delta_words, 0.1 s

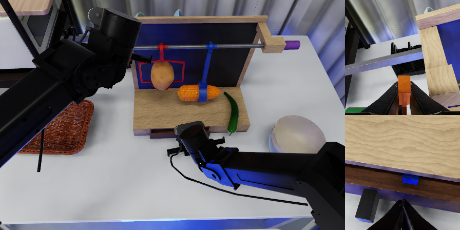R 74 671 352, -16 68 71, 97 -1 22, 0. L -132 378 444, -17 46 87, 96 29 3, 10. Camera 699, 2 84 55, 100 -3 0

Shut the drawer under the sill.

R left 4 up 2 away 17 tipaway 1 ccw 1 L left 3 down 3 tipaway 0 close 10
